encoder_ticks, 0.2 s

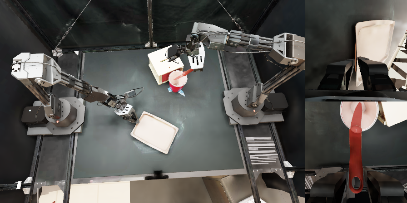R joints -20 -4 6 -5 100 -16, 128 -202 229, -2 -22 -98, 100 -7 -1, 22. L joints 7 11 55 -115 32 58, -56 97 19, -38 -63 -68, -33 -59 73, 4. Camera -305 9 926, 37 0 -93, -5 -100 -2
1816,2001,2119,1988,3183,1863,22,2132,2168,2675,739,2411,2713,4

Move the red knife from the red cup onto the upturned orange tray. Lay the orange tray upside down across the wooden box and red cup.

1824,2000,2065,1985,3222,1858,5,2132,2160,2675,745,2408,2706,0
